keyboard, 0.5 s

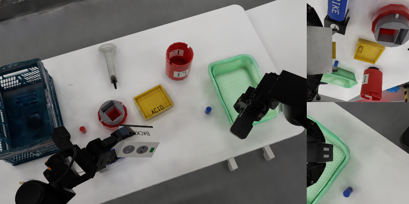R 307 1038 365, 6 99 12, -83 -1 56, 34. L -79 1015 264, 62 61 50, 36 -79 50, 72. Camera 1166, 0 93 36, 100 0 0

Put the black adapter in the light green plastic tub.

R> d34 f27 w40 i1 e5 l4 x34 L> x41
